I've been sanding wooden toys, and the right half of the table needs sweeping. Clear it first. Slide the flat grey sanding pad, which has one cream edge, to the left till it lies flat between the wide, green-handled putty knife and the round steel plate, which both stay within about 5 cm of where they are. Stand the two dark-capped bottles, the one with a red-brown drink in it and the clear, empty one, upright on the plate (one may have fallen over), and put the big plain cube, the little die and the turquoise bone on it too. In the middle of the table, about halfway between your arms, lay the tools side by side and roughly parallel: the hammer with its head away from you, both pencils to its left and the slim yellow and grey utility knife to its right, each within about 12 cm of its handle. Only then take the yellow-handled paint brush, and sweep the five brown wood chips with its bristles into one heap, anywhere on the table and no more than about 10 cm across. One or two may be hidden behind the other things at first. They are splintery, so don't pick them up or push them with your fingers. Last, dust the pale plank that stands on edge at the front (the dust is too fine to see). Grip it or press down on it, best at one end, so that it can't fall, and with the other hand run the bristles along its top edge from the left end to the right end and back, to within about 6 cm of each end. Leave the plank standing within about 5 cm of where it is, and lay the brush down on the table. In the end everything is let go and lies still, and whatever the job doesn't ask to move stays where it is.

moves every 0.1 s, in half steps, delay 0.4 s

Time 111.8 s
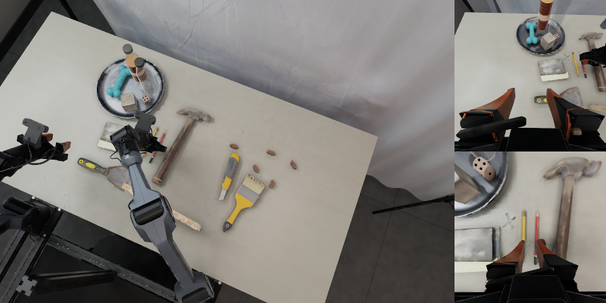C573 R436798346513597522593496464025 L364772341523581554591501459060

R659484433486496509509
R651484436493496509512
R647484442497494510509
R626490450501494508505
R611494455502496506500
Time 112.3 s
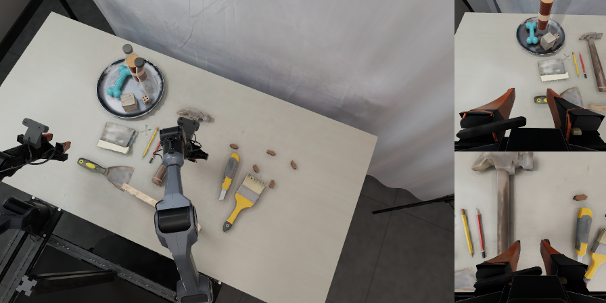C573 R471796333509599505593493465043 L364772341523581554591501459060

R572514470504498505500
R541530484
R516524496
R503512501
R501506502
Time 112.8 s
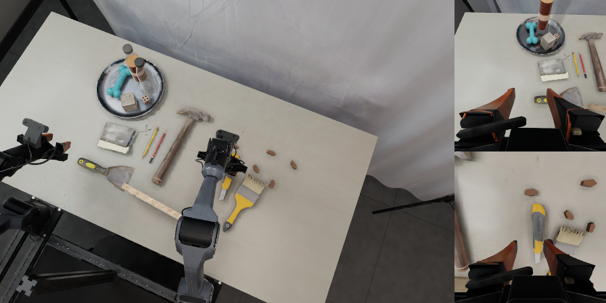C573 R498795322504600502594497467052 L364772341523581554591501459060

hold
hold
hold
hold
hold
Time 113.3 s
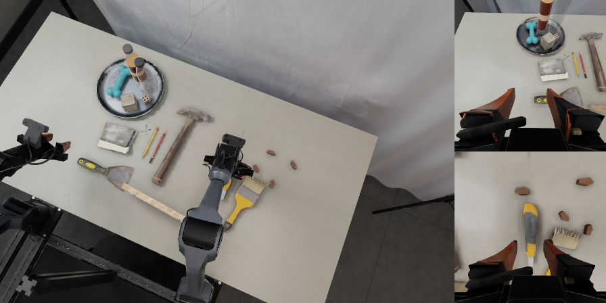C573 R499798321504600504595497468052 L364772341523581554591501459060

hold
hold
hold
hold
hold
R500520500
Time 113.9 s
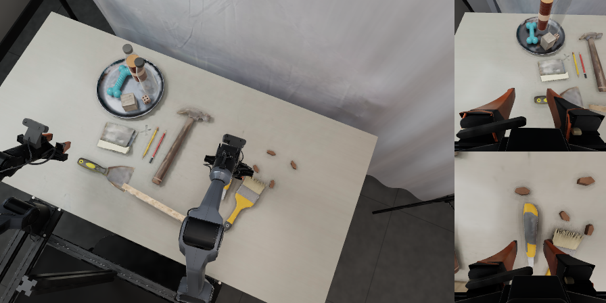C573 R499798321503600505594499467052 L364772341523581554591501459060

R501540502
R501554502
R501556504
R500544504
R500534504
R500518504503500501460
R499508503502500499460
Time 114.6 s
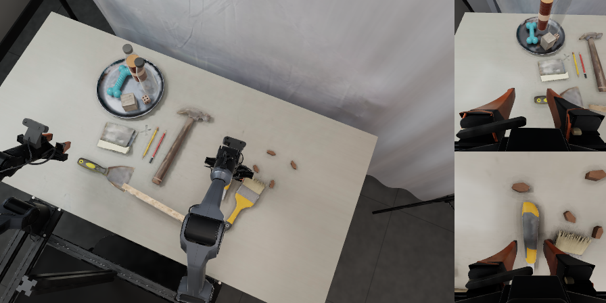C573 R499806321503600504594499467052 L364772341523581554591501459060

R499500503502500499462
R499500503500500500472
R498500501500500500472
R500500500500500500472
R498474501
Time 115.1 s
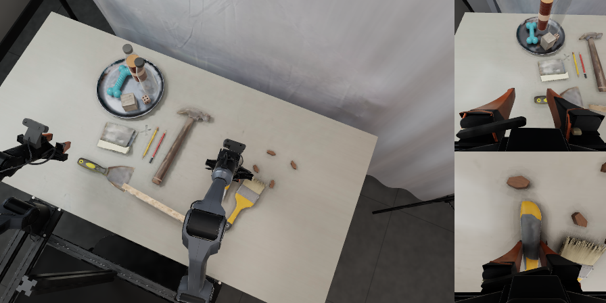C573 R499810321502600504594499467029 L364772341523581554591501459060

R500448500
R500428500
R501408502
R501428504
R500454504
R501474502
R501480502
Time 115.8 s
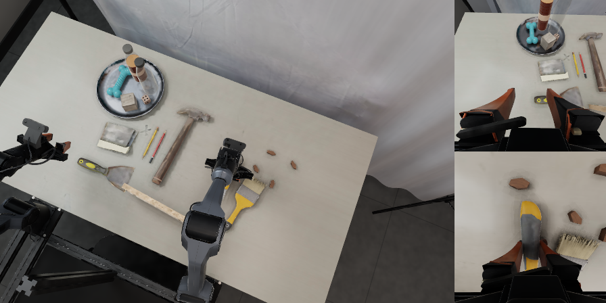C573 R499804321502600504594499467029 L364772341523581554591501459060

R501480504
R501480504
R501478504
R501480504
R501480504
R501478504
R501480504
R501480504
R501480504
R484468515
R466456524502502499490
R423468544502506499490
R384486561500506500490
R364504569498508501490
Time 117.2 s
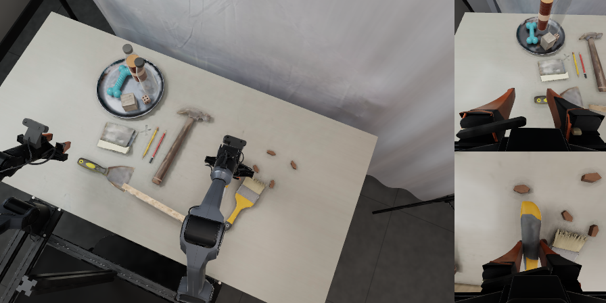C573 R499800321502600504594499467029 L364772341523581554591501459060

R360516566498508501490
R376520556500508500490
R391518550502508499490
R427534534501506497490
R458550520
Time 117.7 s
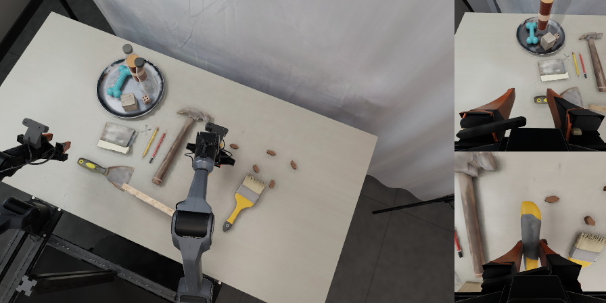C573 R478798333502600505593500464029 L364772341523581554591501459060

R485552510
R497544510
R498526507
R499512503
R498504501
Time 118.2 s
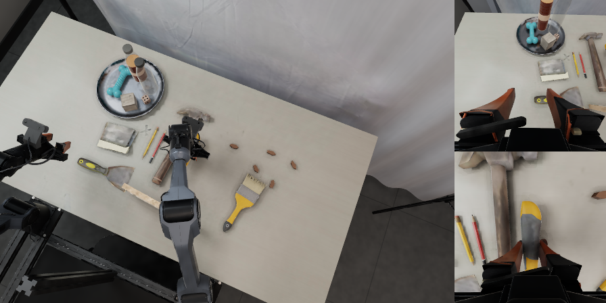C573 R463806339502600504592500461029 L364772341523581554591501459060

hold
hold
hold
hold
hold
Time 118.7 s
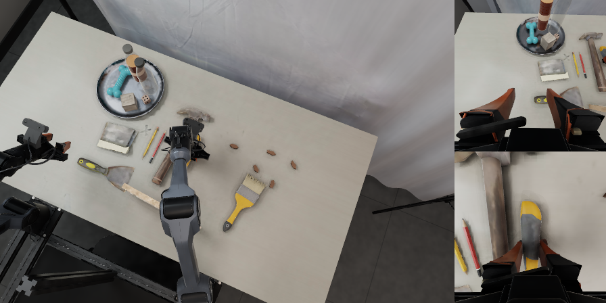C573 R464809340502600504592500460029 L364772341523581554591501459060

hold
R498500501500502500517
R500500500500502500517
R500500500500500500514
hold
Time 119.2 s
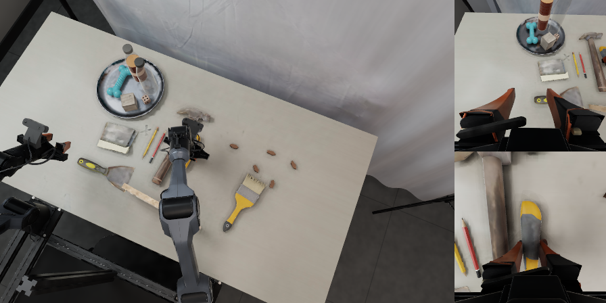C573 R463810340503600505592499461029 L364772341523581554591501459060

hold
hold
hold
R501470497
R502438495
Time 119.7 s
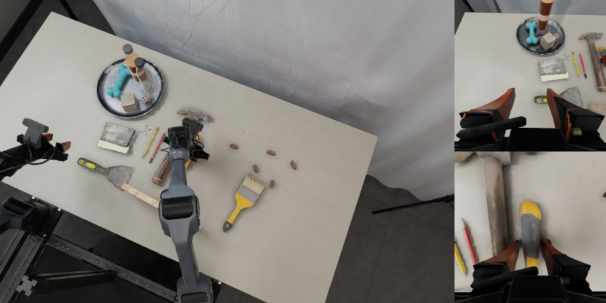C573 R463809340503600505592499460044 L364772341523581554591501459060

R531422458498504501500
R561416425496506501500
R594442387496510501500
R611472364494512502500
R611488353498512501500
R607490359504512500500
R603488365510512498500
R600488370513512495500
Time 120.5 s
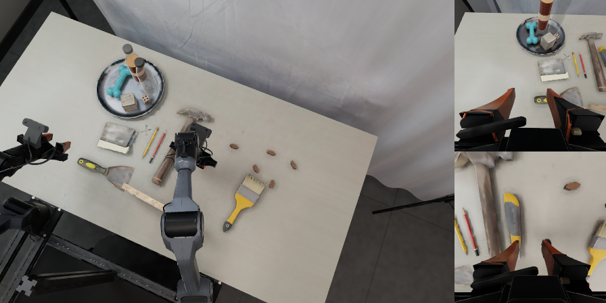C573 R476796324503600502590498456044 L364772341523581554591501459060

R589494385512510493500
R578498395512508491500
R553518431508504493500
R534538461507502495500
R518530485
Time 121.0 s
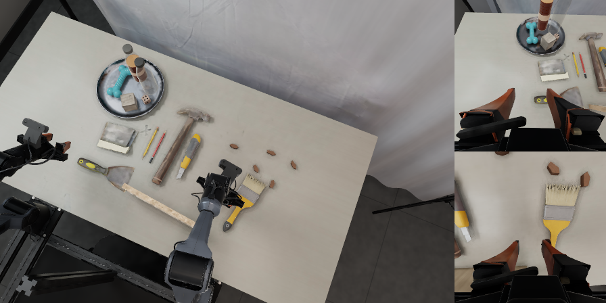C573 R496794295505600507585499447044 L364772341523581554591501459060

R509516496
R504506499
R502504499
R501504497
R501504497
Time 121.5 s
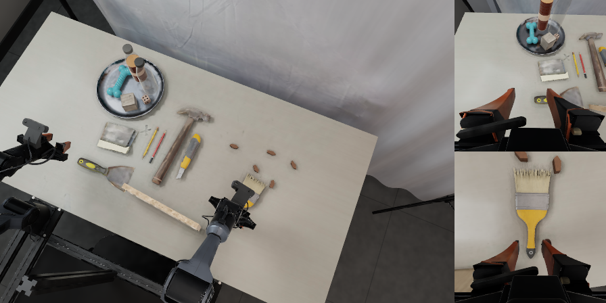C573 R503798286509599511584499446044 L364772341523581554591501459060

R501504497
R501504497
R501504497
R501504497
R501504497
R502504499
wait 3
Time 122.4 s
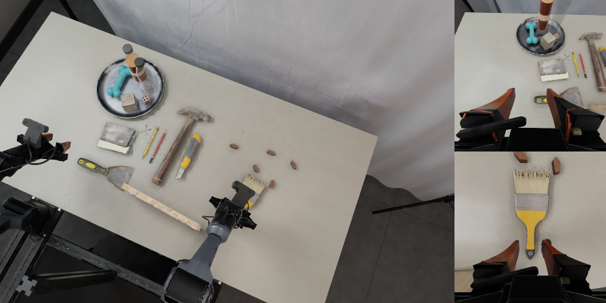C573 R504798285509599511584499446044 L364772341523581554591501459060

hold
R498520501
R499540503
R499552503498500501500
R500554504
R500544504
R498534505
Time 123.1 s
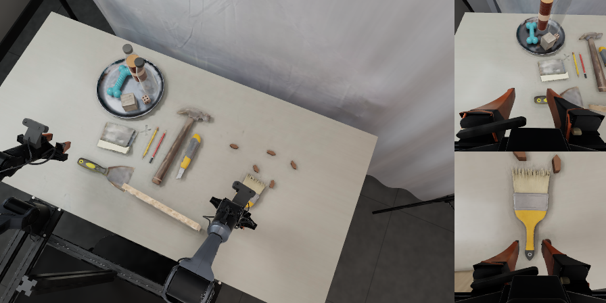C573 R504801285509599511584499446044 L364772341523581554591501459060

R497520503501502502460
R497508503501502502460
R496502501500500500470
R498500501500500500481
R498500501500500500481
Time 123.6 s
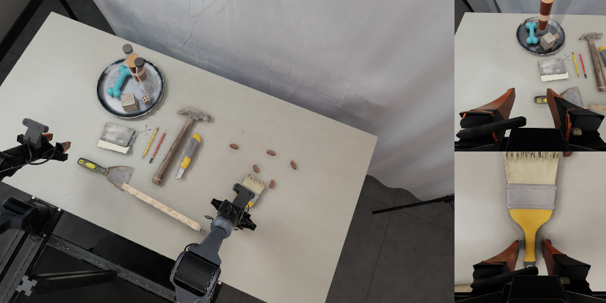C573 R504810286508599510584499446030 L364772341523581554591501459060

R496502501500500500481
R496476501
R496450501
R496428500
R499416503
R500438504
R500462504
R500478504
